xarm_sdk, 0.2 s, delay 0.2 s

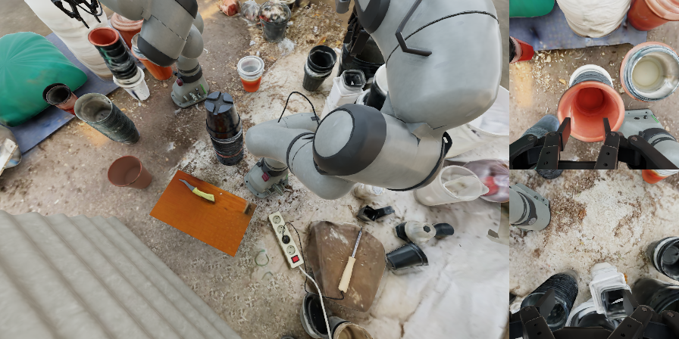R 325 -276 438, -1 -1 -100, 74 67 -1, 88. L -253 509 398, -2 3 -100, 99 11 -2, 45. Camera -281 -524 863, 23 28 -93, 76 -64 0
right.set_servo_cartesian([324.7, -276.3, 437.7, -179.5, -0.1, 132.4])
right.set_gripper_position(850)
left.set_servo_cartesian([-253.2, 509.1, 397.5, -178.8, -1.8, 96.1])
left.set_gripper_position(435)

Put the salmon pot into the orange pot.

right.set_servo_cartesian([324.4, -276.1, 437.6, -179.5, -0.1, 132.4])
left.set_servo_cartesian([-250.9, 504.5, 340.6, -176.6, -6.1, 96.0])
left.set_gripper_position(437)
